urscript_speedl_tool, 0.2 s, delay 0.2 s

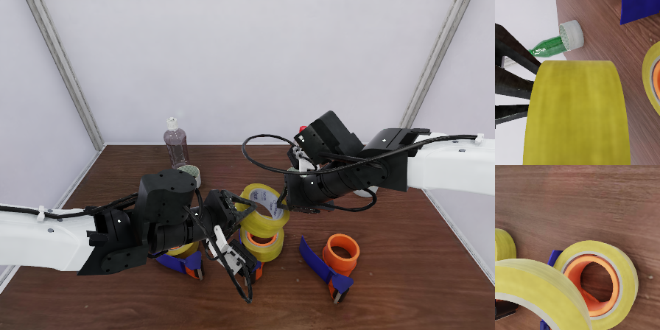R 80 409 368, -46 81 36, 89 41 21, 20. L -2 396 334, 76 37 54, -43 90 -1, 42. Camera 575, 0 63 77, 100 0 0

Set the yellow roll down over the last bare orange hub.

speedl(in_tool([0.004, -0.007, -0.006, 0.03, 0.01, 0.02]), a=5) # right
rq_move(248) # right
speedl(in_tool([0.000, 0.002, 0.000, -0.02, -0.01, 0.00]), a=5) # left
rq_move(62) # left
